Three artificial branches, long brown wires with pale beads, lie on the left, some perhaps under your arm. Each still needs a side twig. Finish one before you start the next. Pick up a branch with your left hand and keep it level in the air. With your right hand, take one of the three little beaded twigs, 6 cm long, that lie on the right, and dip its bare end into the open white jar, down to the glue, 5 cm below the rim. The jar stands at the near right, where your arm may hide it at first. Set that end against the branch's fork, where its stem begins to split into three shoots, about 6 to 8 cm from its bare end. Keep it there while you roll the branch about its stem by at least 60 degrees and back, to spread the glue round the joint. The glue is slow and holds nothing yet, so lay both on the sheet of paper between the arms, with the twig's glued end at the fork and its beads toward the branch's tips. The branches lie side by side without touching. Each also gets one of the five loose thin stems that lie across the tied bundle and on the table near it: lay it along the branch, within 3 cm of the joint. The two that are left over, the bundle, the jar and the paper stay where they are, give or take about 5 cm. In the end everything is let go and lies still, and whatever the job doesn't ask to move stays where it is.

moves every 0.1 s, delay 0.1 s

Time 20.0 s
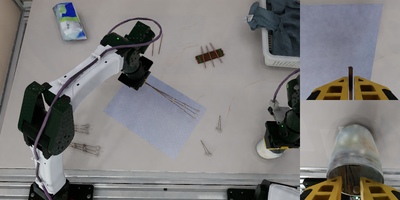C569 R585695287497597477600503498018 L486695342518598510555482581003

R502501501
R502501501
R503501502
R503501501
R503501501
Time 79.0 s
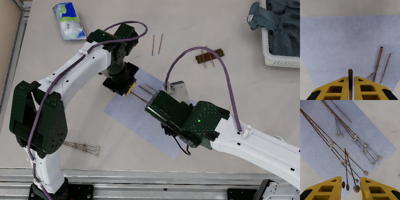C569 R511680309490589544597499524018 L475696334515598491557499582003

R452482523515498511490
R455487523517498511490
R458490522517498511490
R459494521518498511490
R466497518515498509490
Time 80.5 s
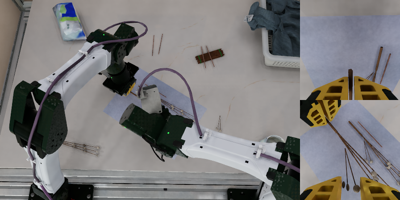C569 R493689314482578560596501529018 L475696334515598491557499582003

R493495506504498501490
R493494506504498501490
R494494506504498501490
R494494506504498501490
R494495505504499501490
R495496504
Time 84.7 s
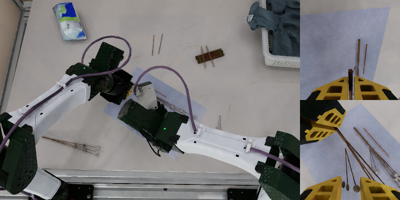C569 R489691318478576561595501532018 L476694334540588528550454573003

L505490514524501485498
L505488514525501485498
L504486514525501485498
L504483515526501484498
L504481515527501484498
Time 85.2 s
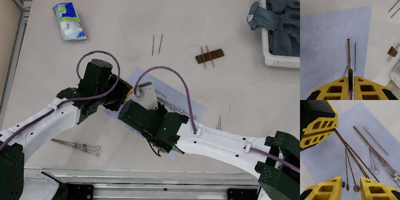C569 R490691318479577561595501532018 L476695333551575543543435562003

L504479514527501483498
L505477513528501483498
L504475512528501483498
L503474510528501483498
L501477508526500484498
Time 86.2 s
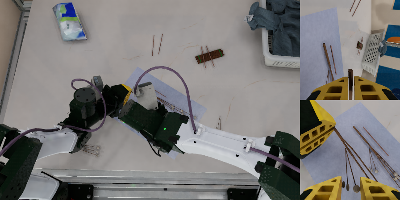C569 R490691318479577561595501533018 L476694334566536566521407530003

L497501500504501496498
L497504499502500498498
L497507498500500499498
L497509497
L497508497
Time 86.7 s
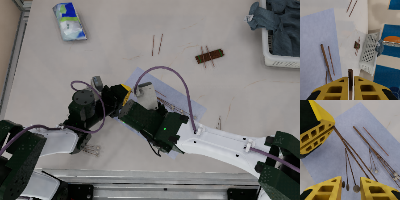C569 R490691318479577561595501533018 L475694334567533567520406527003

L497508497
L498505498
L498503499
L498503499
L498503499
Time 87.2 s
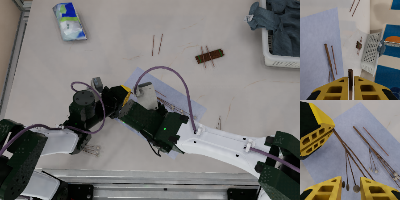C569 R490691318479577561595501533018 L475695333567534566520406528003

L498502500
L499498501
L500495502
L501497500
hold
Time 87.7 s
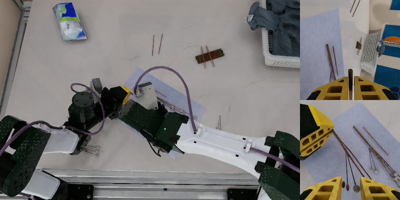C569 R490691318479577561595501533018 L475696333567532567519406527003

hold
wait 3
L500501500498500501498
R500499500 L500501500497500501498
L497512495490500505498
L495521491483500509498
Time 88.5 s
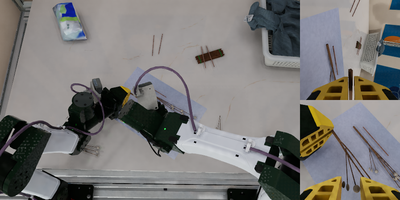C569 R490691318479577561595501533018 L475697333567534566519406529003

L495518491480500512498
L495511493480500513498
R500499500 L496503495481500514498
L495502494480500515498
L494501493480500516498
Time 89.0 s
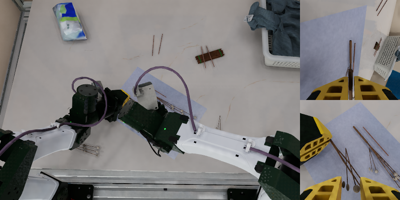C569 R490691318479577561595501533018 L474701331561557555530419551003

L494500493481500516498
L494499491481501516498
L494498491482501516498
L494498491481501517498
L494500490481502517498
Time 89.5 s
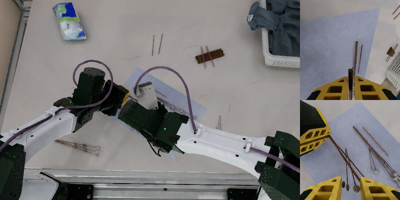C569 R490691318479577561595500532018 L473698332553573543539434564003

L493505488479502518498
L491507485478502518498
L491506484477502518498
L491504484478502518498
L491502484478502518498
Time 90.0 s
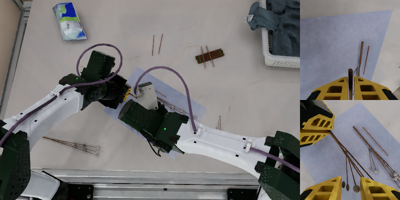C569 R490691318479577561595500532018 L474696333541588525547456577003

L490502483477502518498
L490502483477502518498
L490501482477503518498
L491501482478503517498
L491500483479503516498
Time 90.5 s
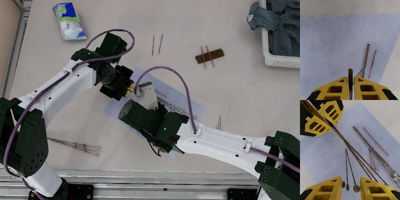C569 R490691318479577561595500532018 L475696334530595508552477582003

L492500485482503514498
L492499487485502513498
L493499487489503510498
L494499489491503509498
L494499488493502508498
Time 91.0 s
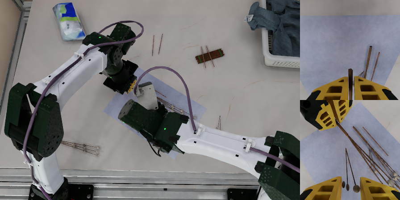C569 R490691318479577561595500532018 L476695336522597496554491584003

L494500489494502507498
R499499499 L495503491496502506498
R499499498502499501490 L496506494497502505498
R493496500507500505490 L496513495498502505498
R487493502513501509490 L497521496498502505498
R486503499514500510490 L496528494497502505498
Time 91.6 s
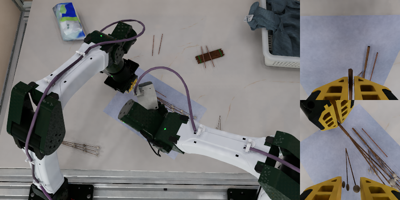C569 R490691319479575563595500531018 L477696337522597497554490583003

R485512494513499510490 L495534492496502506498
R488522493509498508490 L494532490496502506498
R491528495507498505490 L494528490496502506498
R493525497504498503490 L494520491497502506498
R495525496502498501490 L494516491497502506498
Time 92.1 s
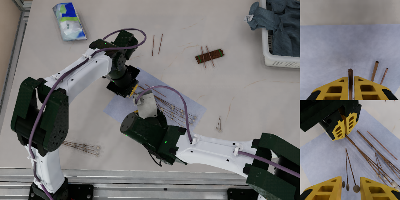C569 R487697318475566571595503531018 L477705337522598496554491584003

R496522495501497501490 L494514490496502506498
R497523494 L493514488495502506498
R499522493 L493513488495502506498
R499520494500497499490 L493512486495502506498
R499517494500497499490 L493511486495502506498
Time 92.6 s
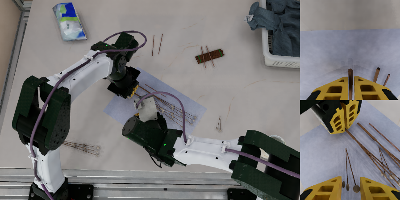C569 R487703318474566571595503532018 L477708337522598497554491584003

R500518494500497498490 L492511486494502507498
R501518494499497498490 L493510487494502507498
R503517496499497498490 L493509487494502506498
R504516497499497498490 L493508487495502506498
R504515497499498498490 L493506487495502506498
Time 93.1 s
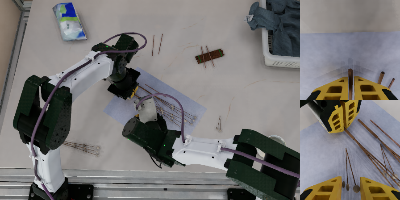C569 R488705318475566571595501532018 L476709337521598496554492584003

R503514497499498498490 L493506487495502506498
R504514498 L493506487495502506498
R504512498 L493505488495502505498
R504512498 L494503490496501504498
R504512497 L496502494497501502498
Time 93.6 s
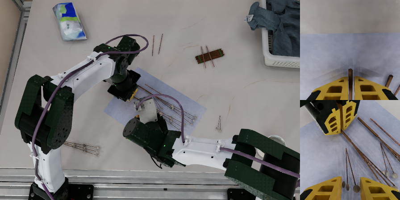C569 R488706318475566571594500533018 L475710335517598493555496583003

R504512497 L498501496
R504511498
R503511498
R502509498
R500506498
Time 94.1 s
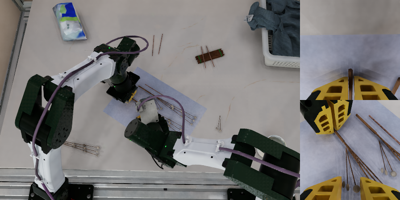C569 R489708318476566571594499533018 L474711333516598491556499583003

R499503498
R498501499
hold
hold
hold
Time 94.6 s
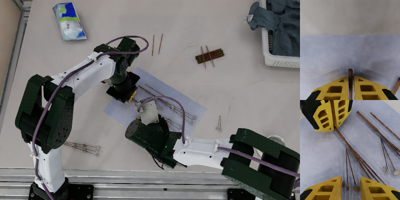C569 R489709317474566570594500534018 L474711333516598491556499583003

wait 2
R501500501
R502500502
R502500502
hold
R500500500500500500514
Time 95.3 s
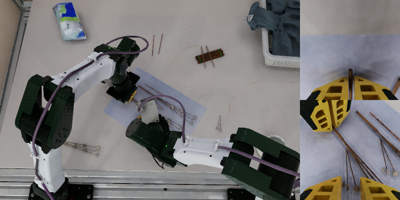C569 R489709318475567570594500534018 L474711333516598491556499583003

R500500499500500500506
R500500500500500500505
hold
hold
hold
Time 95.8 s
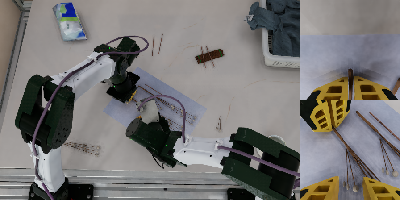C569 R489709318475567570594500534024 L474711333516598491556499583003

hold
R500495500
R500490500
R506486496499501497500 L500500501500500500514
R512483492497501494500 L500500501501500500511
R511468487497500495500 L500499501501500500508
R507451485498498498500
R501452488 L501499502
R502452499498497503500 L501493503502500499500
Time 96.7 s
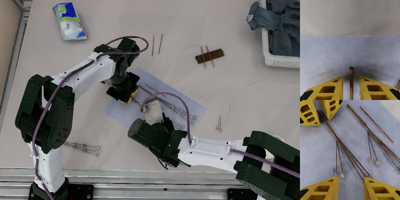C569 R494705315479571567594494535024 L474711333515598491556499583014

R508457509496496502500 L502488504504500498500
R509466510496496502500 L502488504504500498500
R513471521497497503500 L499479498500500500500
R514478526497497503500 L496469491497500502500
R513482526497497502500 L494465489496500502500
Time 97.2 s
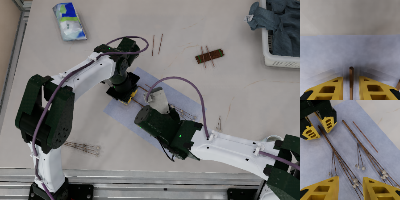C569 R499696320477574563593498536024 L474711332514598489556501583014

R516482527497497502500 L491454491
R515482526497497502500 L487446493502499501500
R514481526498497502500 L485443495504499500500
R516480529498498502488 L475452494506498500500
R516482529498497501488 L463465492507497500500
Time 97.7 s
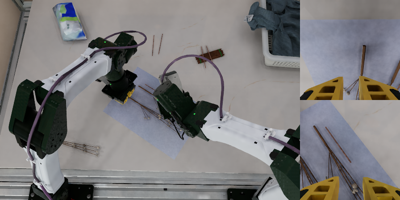C569 R509697330479578559594498535022 L472700330514598487556503583014

R515484527497497501494 L459477490506496501500
R516488526497497500500 L456486485504496503500
R515492525496497500500 L459489485505497503500
R517496526495497499500 L457491483505497503500
R518497527494498499500 L456490484506497503515
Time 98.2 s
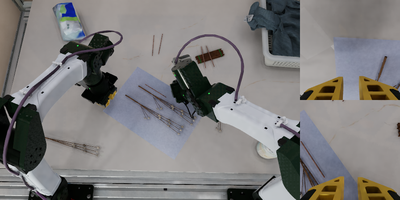C569 R520696343481580556594499533013 L455696323513599489551503586014

R518496527495498499500 L456489486506497503515
R518495527495498499500 L456490485506498503508
R510495517496497499500 L469491491506499503500
R510496517496497499500 L469492490505500503500
R512497519495497499500 L466492488505499503500
